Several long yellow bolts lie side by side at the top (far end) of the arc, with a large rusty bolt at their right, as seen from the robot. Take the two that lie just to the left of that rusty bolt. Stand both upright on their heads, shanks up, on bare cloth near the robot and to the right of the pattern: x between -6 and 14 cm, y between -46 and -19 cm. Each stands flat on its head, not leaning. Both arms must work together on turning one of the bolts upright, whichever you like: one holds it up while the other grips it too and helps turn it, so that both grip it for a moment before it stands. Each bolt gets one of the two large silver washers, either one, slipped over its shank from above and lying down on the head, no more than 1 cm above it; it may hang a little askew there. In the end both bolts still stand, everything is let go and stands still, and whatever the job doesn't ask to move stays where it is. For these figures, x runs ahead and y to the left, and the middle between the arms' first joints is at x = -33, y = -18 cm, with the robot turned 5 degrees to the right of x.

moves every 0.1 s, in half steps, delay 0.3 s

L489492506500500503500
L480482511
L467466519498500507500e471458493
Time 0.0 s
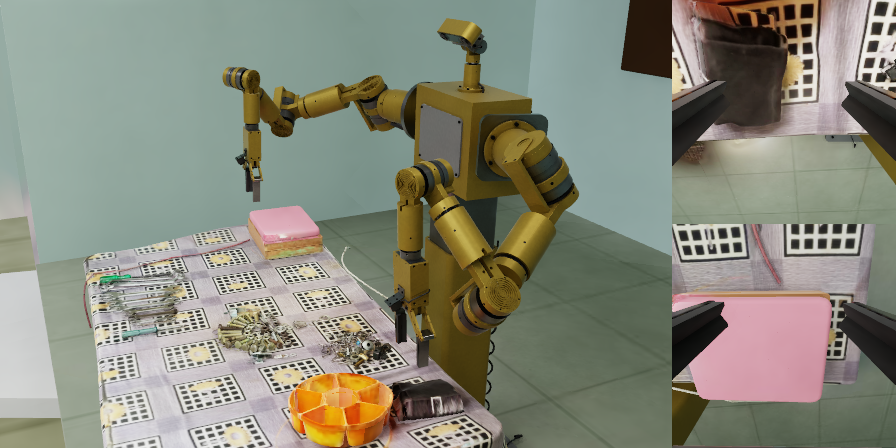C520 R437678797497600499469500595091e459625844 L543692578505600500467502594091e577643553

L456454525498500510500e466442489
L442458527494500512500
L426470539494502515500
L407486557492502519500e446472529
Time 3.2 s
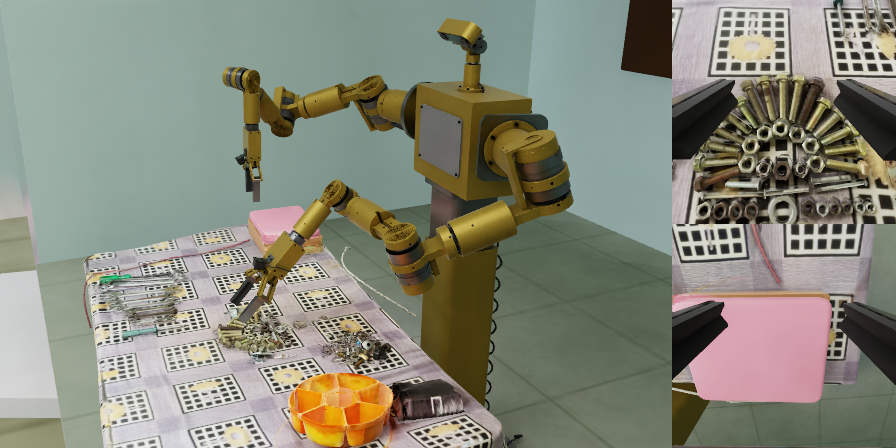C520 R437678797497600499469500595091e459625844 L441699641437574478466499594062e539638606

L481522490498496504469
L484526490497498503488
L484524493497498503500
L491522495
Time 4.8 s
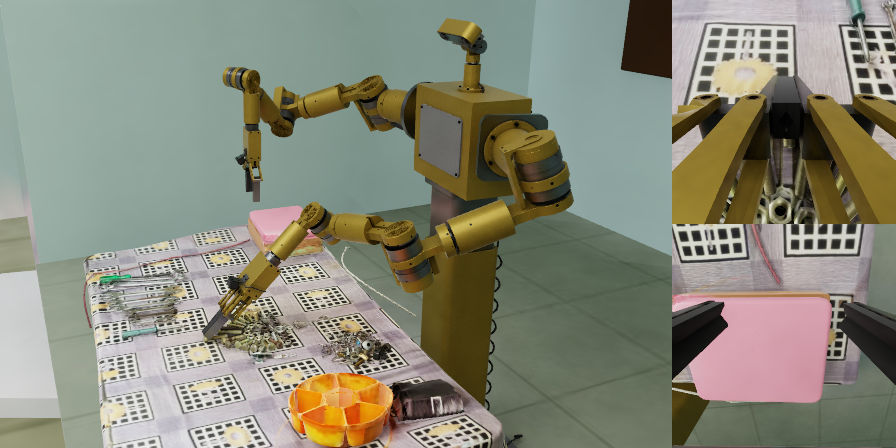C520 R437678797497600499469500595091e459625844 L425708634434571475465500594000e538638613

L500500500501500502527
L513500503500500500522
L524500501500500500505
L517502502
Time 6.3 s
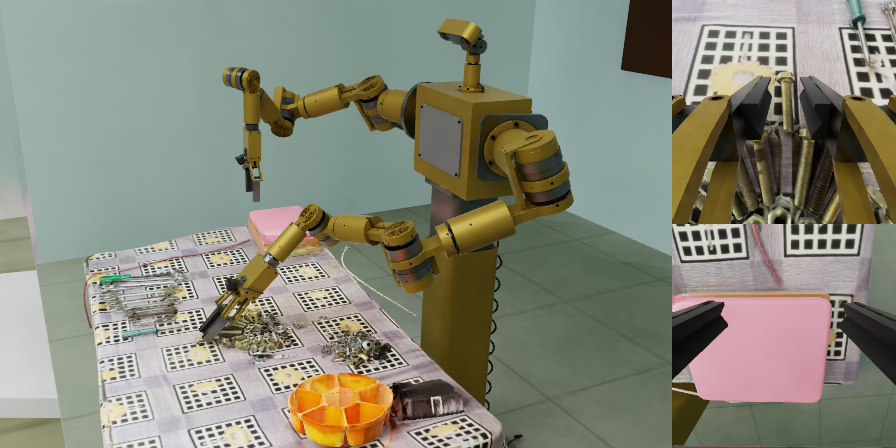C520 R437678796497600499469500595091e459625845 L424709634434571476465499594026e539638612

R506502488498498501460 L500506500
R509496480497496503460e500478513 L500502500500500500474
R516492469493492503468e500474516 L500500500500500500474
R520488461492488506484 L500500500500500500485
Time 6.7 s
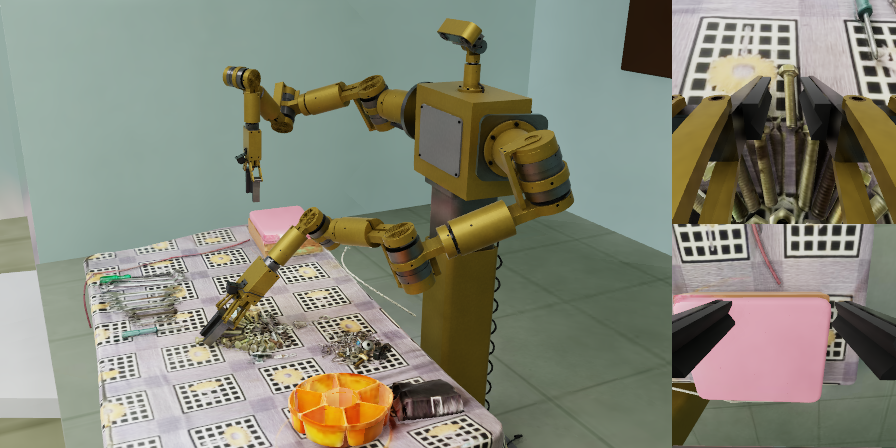C520 R437677797496600499468500595072e459623847 L425711633434571476465499594026e539639612

R527488447491484508494 L500500500500500500492
R539492424485478510500 L500490500500500500492
R546496411482474512500e499498493 L500482500500500500492
R556500395480470514500e499502486 L508462506503494497492
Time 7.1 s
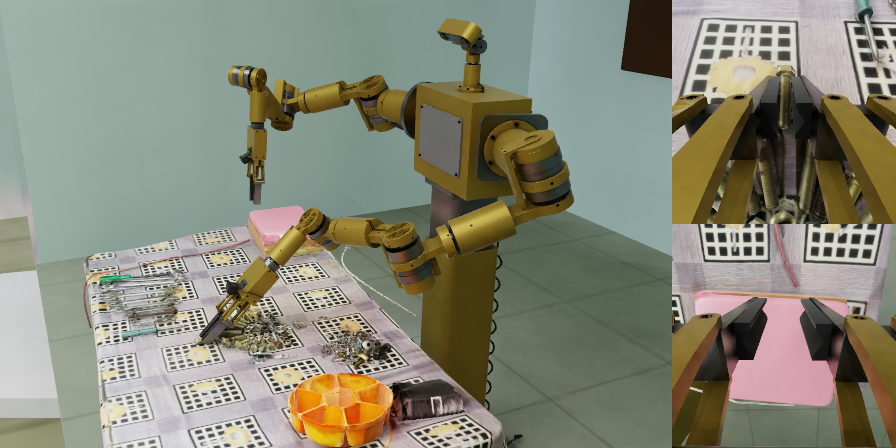C520 R440676789493600494462503592030e459621846 L424711633434571476465499594009e539639612

R565502383478466518500 L517446512505490496492
R575502364474460519500 L530450527511484494492
R583504355474456519500 L545466533514478491492
R588506351474454519500 L564480551520468486492
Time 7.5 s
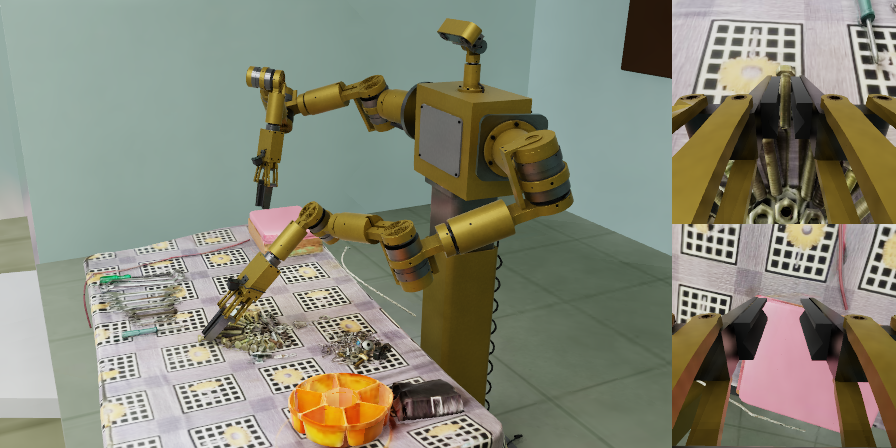C520 R450673765482595475441511580029e458623842 L427705634436573474461499592009e538636614

R588504354474454521500 L583492561525460483492
R579508363475456523500e487394490 L600494579529454479492
R583512358473454524500 L613494586534446475492
R576524381480462516500 L619486589534444475492
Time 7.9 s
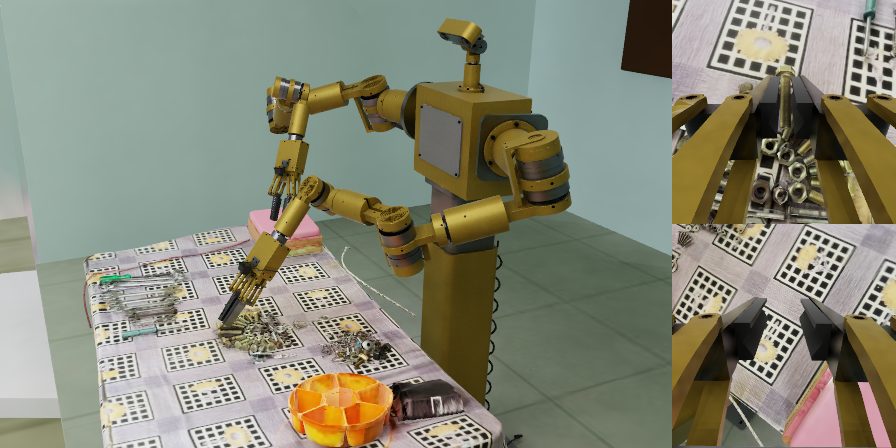C520 R463673737481586453420514559029e458621836 L439702640449581471442493581010e536631621

R572534392483468511500 L619480589534444475492
R562544408486474509500 L606474579531450478492e494458515
R557552421489476506500 L594468568528456480492e491466495
R545554438494482502500 L567464544520466486492
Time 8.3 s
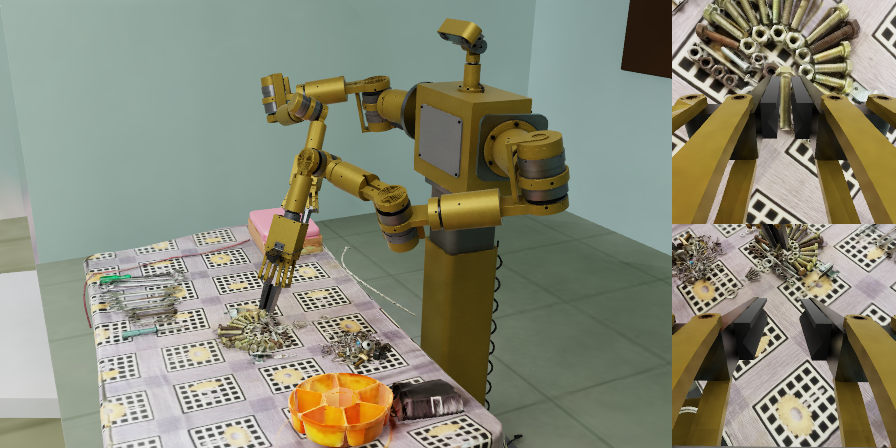C520 R478673703483568429404505527029e457616828 L467700658480596478410491542010e535623634

R536556453496486501500 L553470537517476489492
R529548466497488500500 L538480528514482491492
R526546479502492499500e503502485 L526488520509488492492
R518536493e498490488 L513496507503494497492e494484487
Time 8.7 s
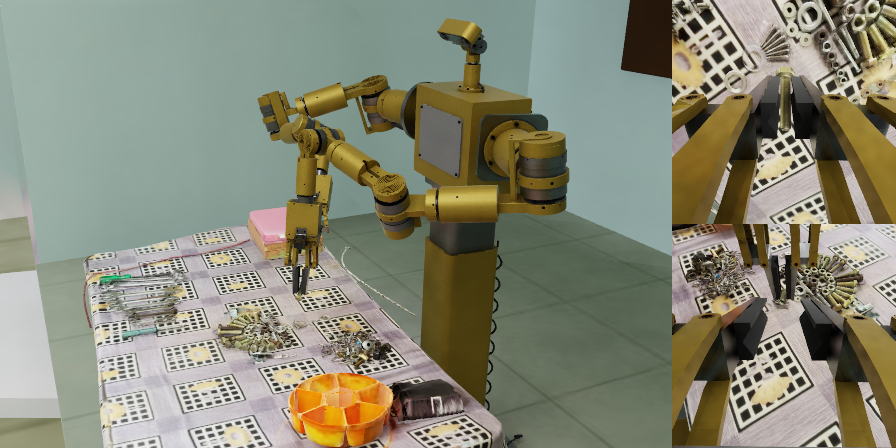C520 R484678688489561422401501515029e459625819 L482695669495599490402497517010e534619635

R511526504 L503498503e495484484
R506520511 L495498491
R506518513
R504518515
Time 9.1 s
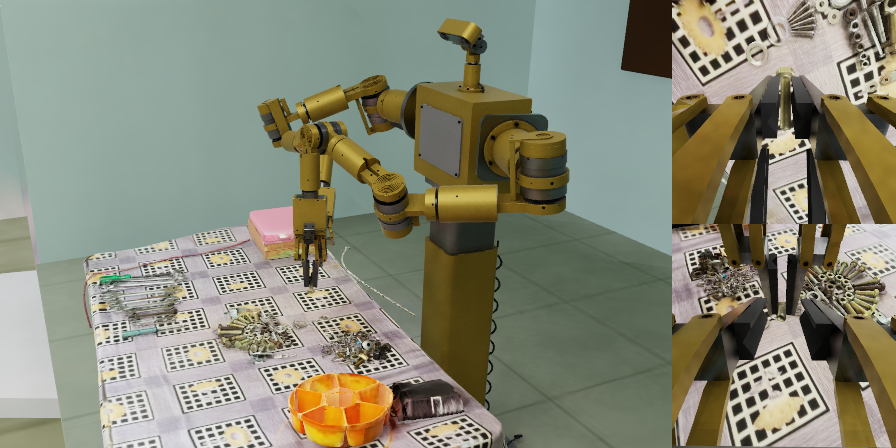C520 R488683682491560420401499510029e460628815 L487693673500600495400500510010e533617633

R504518515
R504518515
R500512510
R502506506
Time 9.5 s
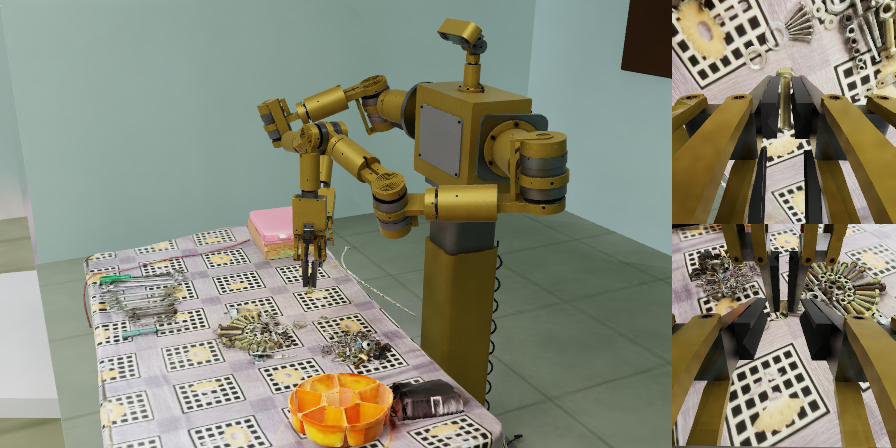C520 R488684682492560420400500510029e460628815 L487693672499600495400500510010e533617632

R503504503
hold
hold
hold
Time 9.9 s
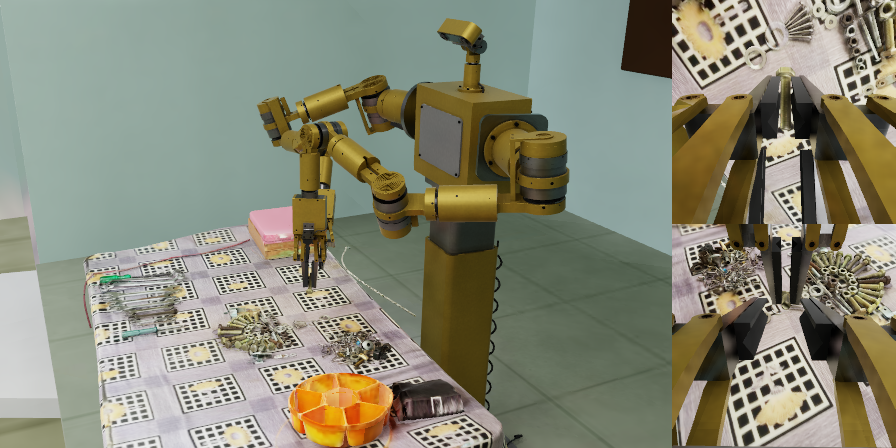C520 R488685683492561421400500510029e460627816 L487693672499600495400500510010e533617632

hold
R499502498
R498506494
R496512488
R495516484
R498518481498500501500 Le497484493
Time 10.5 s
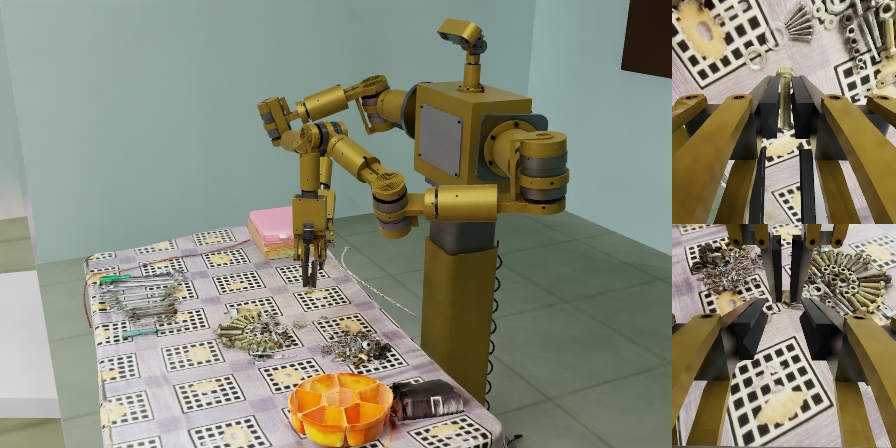C520 R488686683492561421401501510029e460628815 L487693672499600495400500510010e533616631

R499518480 Le495480491
R501514486 L495496494
R502508490
R501504494500498500470
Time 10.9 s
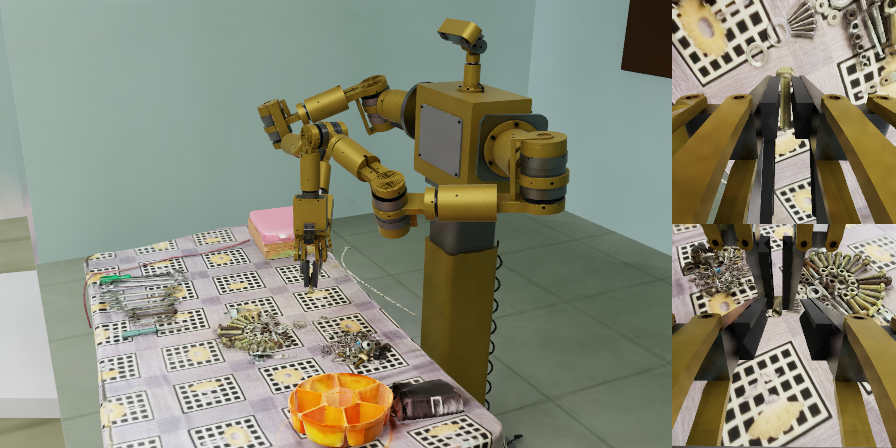C520 R487688679492560421401500510029e461629814 L487693672500600495400500510010e533615631

R502502499500498500470e497490500
R498500501500500500482
hold
hold
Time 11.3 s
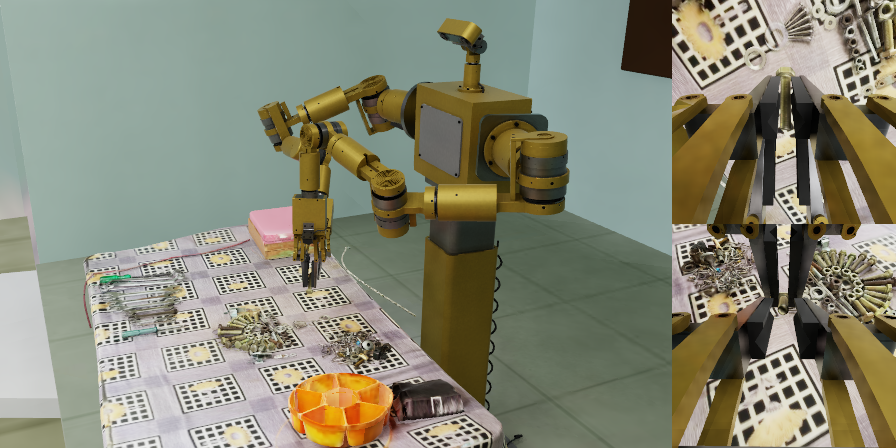C520 R487690678493560421400500509012e461630812 L487693672499600495400500510010e533615630

hold
hold
hold
R500500500502500499496 L500500500502500499492
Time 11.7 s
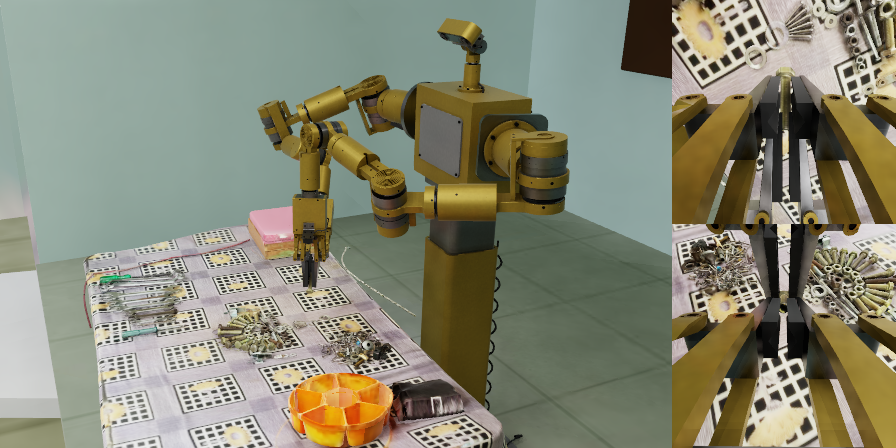C520 R487690678493560421400500509005e461629812 L487692672499600495400500510010e533614630

R500500503504500499496 L500500503504500499492
R498498504510500500496 L499500506510500500492
R501494504514500499496 L501500507514500499492e494498458
R500492510522500498496 L502500512523500497492e495504440
R502490512527500499496 L499498511529500497492
R500486513533500496496 L500500516535500495492
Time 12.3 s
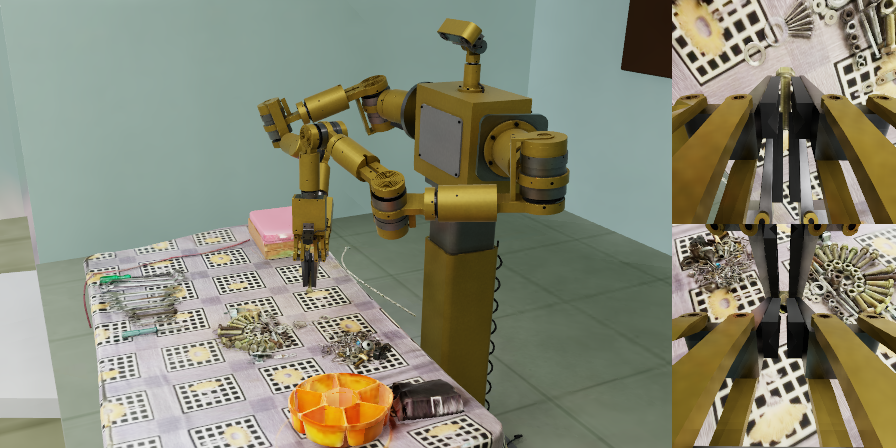C520 R488690679494566425400501509005e461625809 L487693673500600501400500509010e532616625

R501484514537500495496 L501500520537500495492
R499480511539500497496 L502498522540498496492
R503482510539500497496 L504498520540500496492
R509484508533500496496 L504500517536500497492
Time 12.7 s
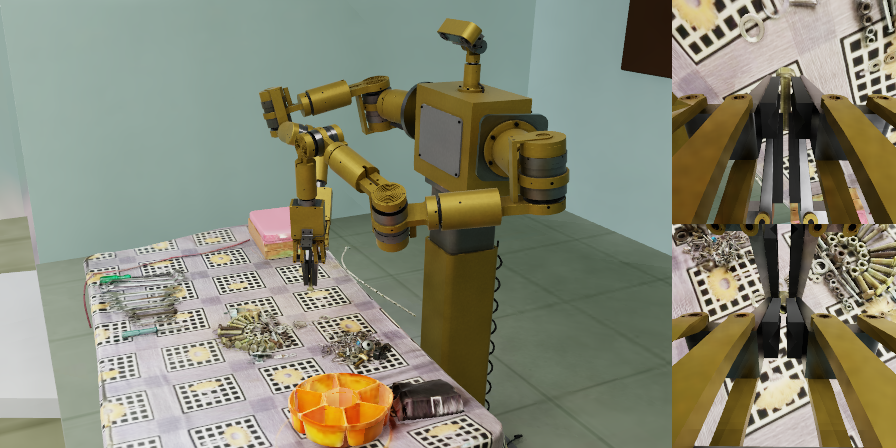C520 R487689682495579439400501509004e461616799 L487693677502598521400500510010e532619614

R509486508530500496496 L503500516533498496492
R507490505523500497496 L503500510525498495492
R507492502516500497497 L502500506517500496492
R505494503512500498497 L499500506512500498492
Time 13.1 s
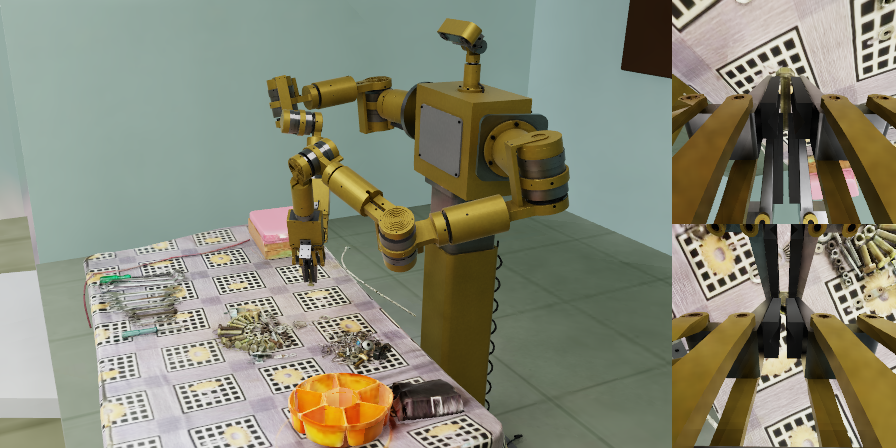C520 R487687685497593463400500510004e467606784 L487692681504589546400500509010e536628602

R505496503509500498497 L500498503507500499492
R507496502 L501498502504500499527
R506498501 L500498503503500500527
R504498502 L500498503501500502522
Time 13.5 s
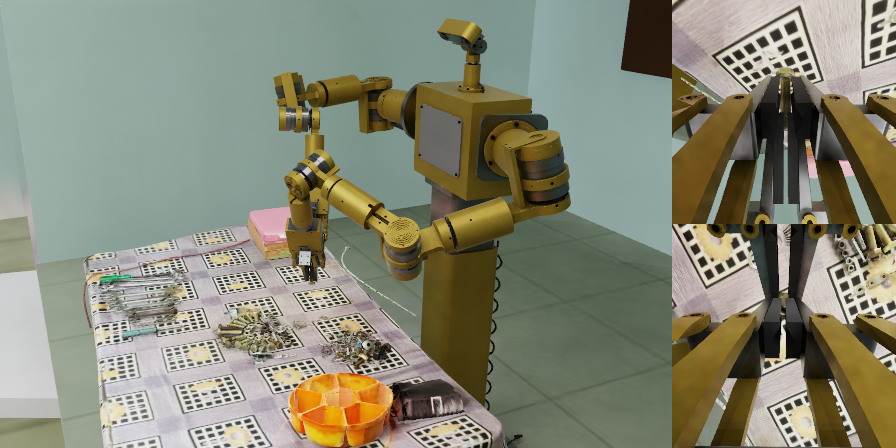C520 R488686686498596473400501510003e473603776 L487692683506583556400500510010e538632598

R504498502 L500498500500500500505
hold
hold
hold
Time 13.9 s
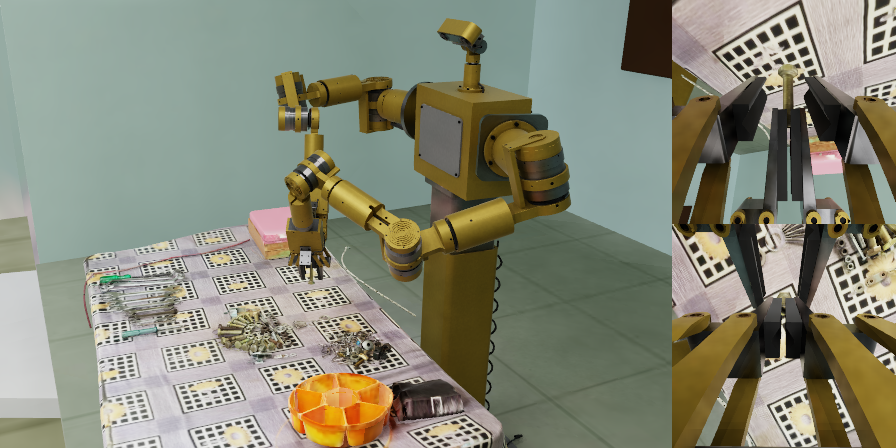C520 R487686686498597475401501510003e473602775 L488692683506582557401500510034e538633598

L499496498
L499492496
L497478484
L494464474500502503500
R501500502 L483458463494506508500
